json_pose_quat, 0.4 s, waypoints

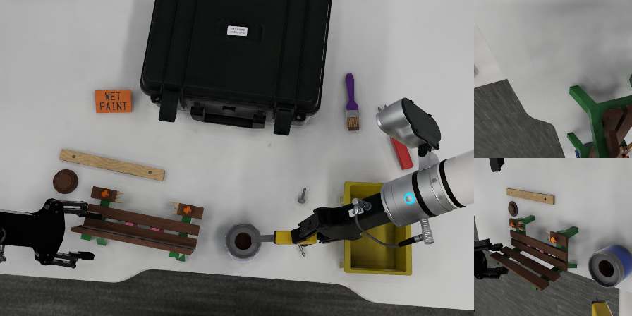R 252 -79 157, -29 71 -65, -3 -68 -73, 16. L 229 231 98, 5 -80 -60, 97 -9 21, 54. Camera 156 3 975, 23 2 -97, 10 -99 0
{"right": {"position": [0.252, -0.079, 0.157], "rotation": [0.397, -0.906, -0.045, 0.140], "gripper": 0.016}, "left": {"position": [0.229, 0.231, 0.098], "rotation": [0.365, 0.693, 0.566, -0.259], "gripper": 0.054}}

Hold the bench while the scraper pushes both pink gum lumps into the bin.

{"right": {"gripper": 0.000}, "left": {"position": [0.229, 0.231, 0.097], "rotation": [0.365, 0.692, 0.566, -0.259], "gripper": 0.051}}
